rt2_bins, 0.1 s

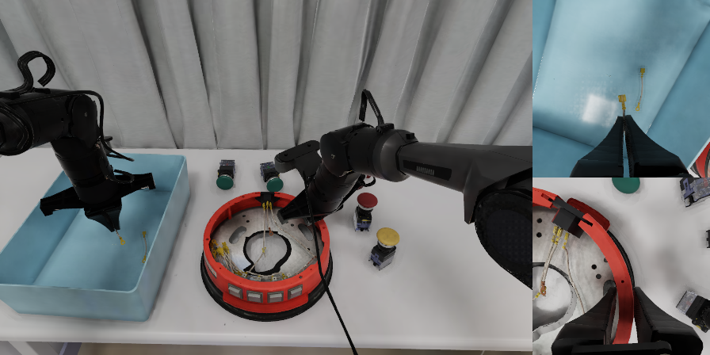R 451 -100 62, 32 12 -94, 47 -88 5, 17. L 405 239 99, 6 1 -100, 35 -94 1, 1. Camera -2 -16 552, 75 0 -66, -1 -100 -1

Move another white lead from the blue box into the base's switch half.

0 128 128 128 128 128 128 223 118 121 124 125 126 137 255
